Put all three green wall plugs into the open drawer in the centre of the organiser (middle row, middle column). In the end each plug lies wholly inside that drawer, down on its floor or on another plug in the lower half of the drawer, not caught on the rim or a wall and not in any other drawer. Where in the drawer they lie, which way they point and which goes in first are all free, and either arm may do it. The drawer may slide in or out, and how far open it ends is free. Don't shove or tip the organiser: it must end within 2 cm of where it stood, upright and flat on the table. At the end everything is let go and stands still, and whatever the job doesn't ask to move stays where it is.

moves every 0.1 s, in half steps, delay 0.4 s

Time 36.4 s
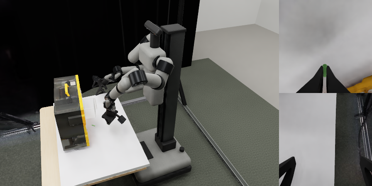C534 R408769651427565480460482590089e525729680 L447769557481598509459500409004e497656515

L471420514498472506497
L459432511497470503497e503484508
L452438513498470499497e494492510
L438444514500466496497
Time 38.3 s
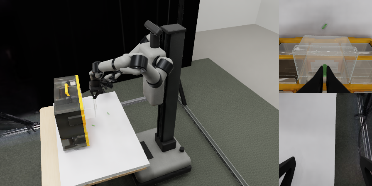C534 R408769651427565480460482590089e525729680 L425726567486599495528499404005e497641522

L484542498
L486548497
L490560498
L490566498
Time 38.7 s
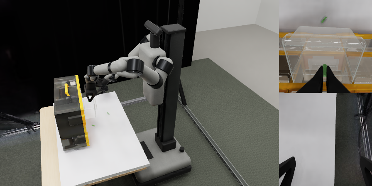C534 R408769651427565480460482590089e525729680 L419731565486599495528500404005e493648523

L493560497
R497508501504496502500 L490548498
R504516500 L490532498
R499508508507500503500 L493516501
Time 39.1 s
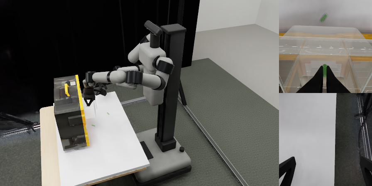C534 R408769651427565480461483590089e524728682 L416740564485599495528500404005e491661520

R493496508509500504500e491498507 L494508504e500502500
R491490505507502505500e503502486 L497508501e500486500
R493484501e508498480 L498504499e501474498
R491480501e512498477 Le501470498
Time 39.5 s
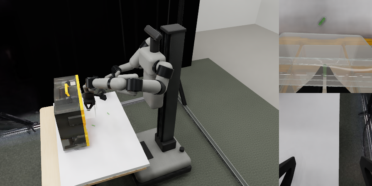C534 R409771651428566478459486590089e517723698 L415747563486599495528499404005e492671520

R497488497e515504474 Le501470498
R500496494e521508470 Le501470498
Re525514465 Le501470498
Re528516464 Le501470498
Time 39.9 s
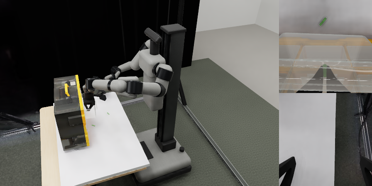C534 R408771652427565481460482590089e514722702 L415748564486599495528499404005e492675520

Re529518462 Le501470498
Re529518462 Le501470498
Re529518462 Le501470498
Re530520463 Le501470498
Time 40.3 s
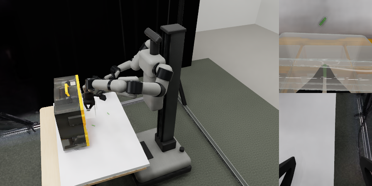C534 R408770652427565480460482590089e512721703 L415748563486599495528499404005e492675520

L500502500499500502524
L500502500499500502525
L500502500499500502519
hold
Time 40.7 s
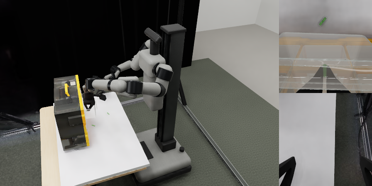C534 R408769652427565480460482590089e512721703 L415748563486599495528499404005e492675520

hold
hold
hold
L504482502
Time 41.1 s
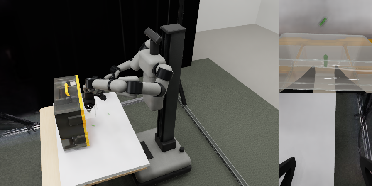C534 R408769652427565480460482590089e512721703 L415748564486599495527499404027e492675520

L507460503
L510442502e507436503
L511438500e508422507
L513434501497502501500
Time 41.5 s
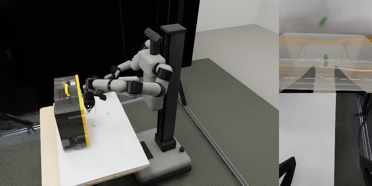C534 R408769652427565480460482590089e512721703 L415747564485599495527499404027e492673520

L515432506
L532448517499510502500
L545460527498520504500e528458496
L553482535498526504500e525466497
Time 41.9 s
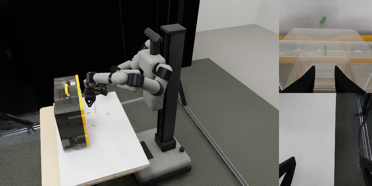C534 R408769652427565480460482590089e512721703 L417736565485599495527499404027e494663520

L551494538500530506500
L546520541500534504500
L545540542501538503500
L540566545501544503500
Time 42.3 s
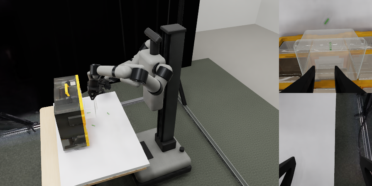C534 R408769652427565480460482590089e512721703 L424727569482598496518499402027e498657520

L542582552501552503500e477518510
L540602555502556501500e460520523
L537614556500560500500
L527622554499558497500
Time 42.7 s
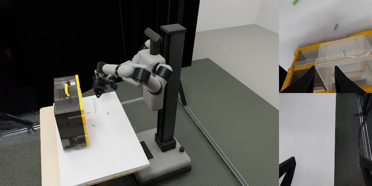C534 R408769652427565480460482590089e512721703 L432730578476597500494499400027e500657519

L539624546508554506500e477602497
L528576527512528503500
L517526505503510499500
L493494501
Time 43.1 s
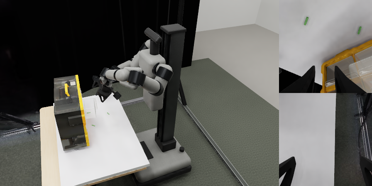C534 R408769652427565480460482590089e512721703 L438748588475596510455497411027e494663521

L494500498
L496502498
L496502498
hold
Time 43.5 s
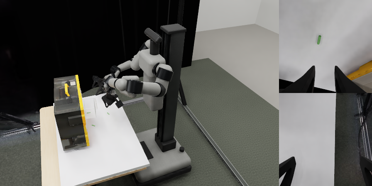C534 R408769652427565480460482590089e512721703 L443761593476595518438499421027e492674521

L503504499
hold
hold
hold
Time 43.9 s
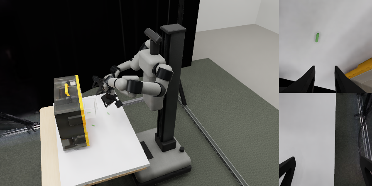C534 R408769652427565480460482590089e512721703 L442761593475595518439499421027e492674521

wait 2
R504502495502486496460 L493512484503490503508
R507502488504472491460 L489522469506482507508
R515504480506454485460 L489530459506478511505e524490478
R520506473508442481479 L489528459505478513500e524490479
R522502472512434481495 L489522459505480513500
R520498472515430480500 L483516458507478516500
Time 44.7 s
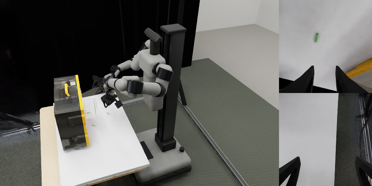C534 R408769651429566476455483587066e512720703 L441762591474595518442500419032e493674520

R521500470517428481500 L487522458505476513500e520498482
R518498466519426484500 L493526460506478511500e513494488
R520498467521426485500 L485518462503480514500
R519496469523426486500e424466506 L484516461502480516500
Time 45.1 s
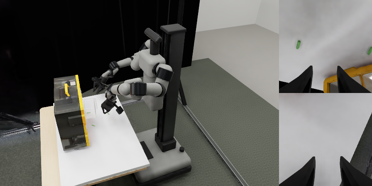C534 R412769644452575454421485559034e511718704 L438768583464592518455499411034e497674515

R518496471525426491500e423468499 L488520461505478515500
R513490469524428495500 L494526461504478512500e505500493
R506488474522436498500 L490520466504480512500e499498497
R511494479523444496500 L491516470502484512500
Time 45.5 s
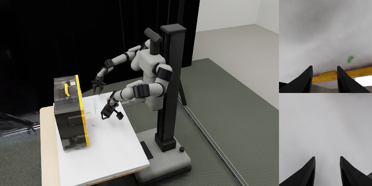C534 R416769638487585449401492511034e498710707 L436773574453587514470499405034e501676512

R509498489518458499500 L495506485501492509500
R505496493513468499500e456464491
R502498501509484499500 L504496506e489486506
R506500502505494498500 L501496503e489484506
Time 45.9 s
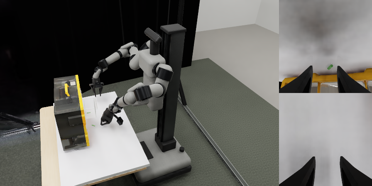C534 R420769632512592462407497464034e484702706 L433778566445583508486500401034e503677510

R509506504 L501496503
R507504505 L498496504
R505502504 L501496503
R505502504
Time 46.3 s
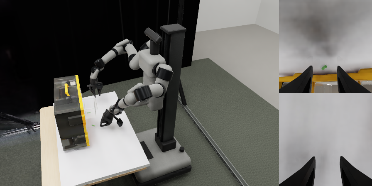C534 R419767630517594471415499447034e475695705 L433779564442581506488499401034e503678510

R506500502
hold
hold
hold
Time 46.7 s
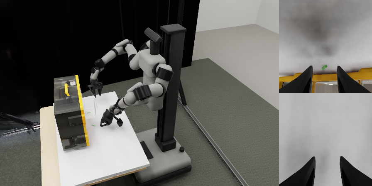C534 R420768630517594472415500447034e475695705 L433779565442581507488499401034e502677511

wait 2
L481502503
L461504506
L442504504
L445506508
L458510509
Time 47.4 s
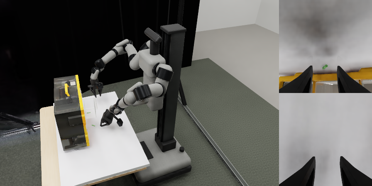C534 R420768630518594472415501447034e475695705 L433779565442581507488500401034e501677511

L464510509
L478514506
R496500500 L486518503
R493502501 L496520500
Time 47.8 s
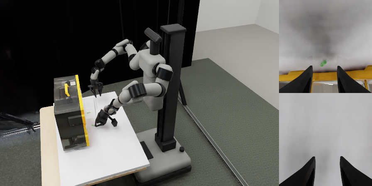C534 R420768630518594472415501447034e475695705 L423780565441581506488500401034e495677515

R496500500 L496510500
R496496498 L497506501
R496494498
R498496499
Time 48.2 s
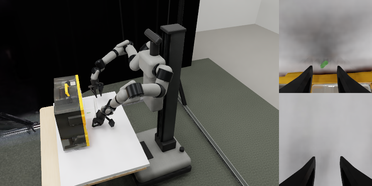C534 R421769630519594473415502447034e476697705 L419782566442581507488499401034e492679518

hold
hold
hold
hold
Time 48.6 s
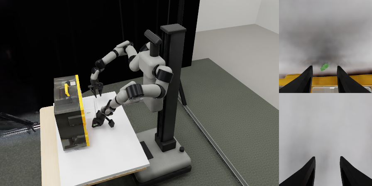C534 R421768630519594473415501447034e476699705 L419782566442581507488499401034e492680518

L500504500
L500506500
L500506500
L500506500
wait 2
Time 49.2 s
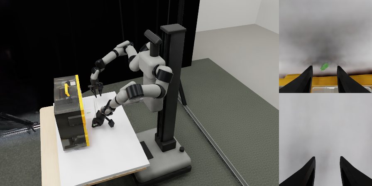C534 R421768630519594472415501447034e476699705 L418782566442581507488499401034e492680518

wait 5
L500502500498500499466
L500504500498500499466
L501504503500500500480
L503504499
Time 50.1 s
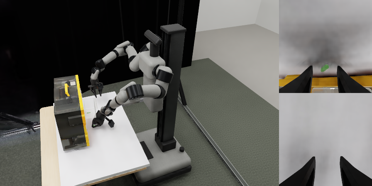C534 R421768630519594472415501447034e477699705 L418783566442581507488499401034e492680518

L503504499
hold
hold
hold
